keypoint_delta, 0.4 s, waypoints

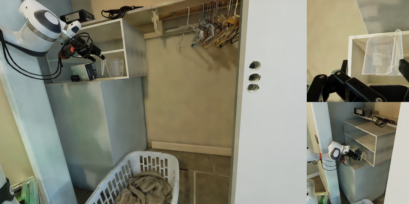R -316 -105 783, 48 57 66, -82 4 57, 83. Camera 19, -2 22 97, 100 8 0

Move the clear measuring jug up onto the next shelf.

R454484523488479540475471519
